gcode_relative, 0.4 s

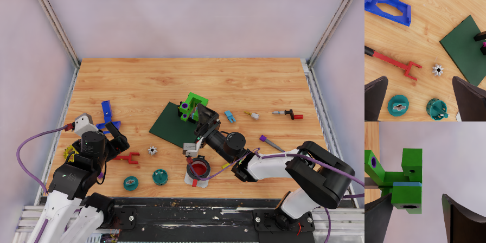R 311 -14 213, 70 72 5, -5 -1 100, 66. L 205 274 189, 82 8 -57, 34 -86 37, 88. Camera -172 22 954, 52 2 -86, 1 -100 -2

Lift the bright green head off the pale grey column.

T1 G91 G1 X-0.5 Y-0.7 Z0.3 A0.0 B0.0 C0.0 S66.3
